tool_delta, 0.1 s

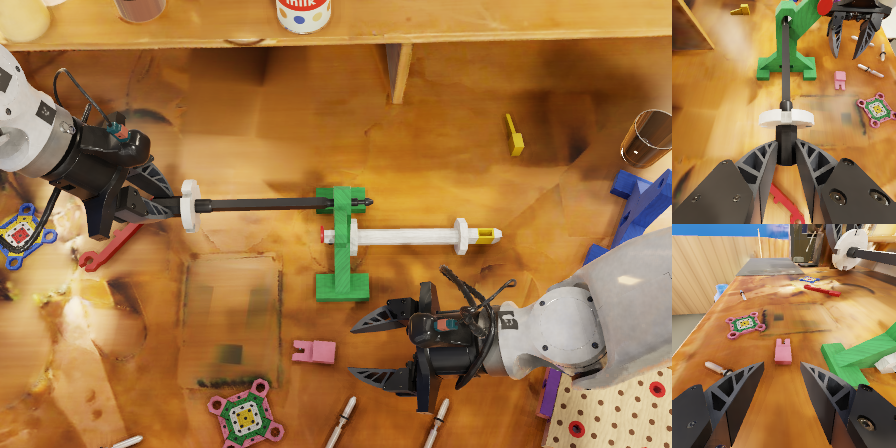R 37 746 171, -85 52 7, 8 0 100, 45. L -203 655 324, 49 87 2, 3 1 -100, 24. Camera 784, 0 91 42, 100 0 0

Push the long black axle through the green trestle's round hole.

R500500500500500500501 L521501511500500501476
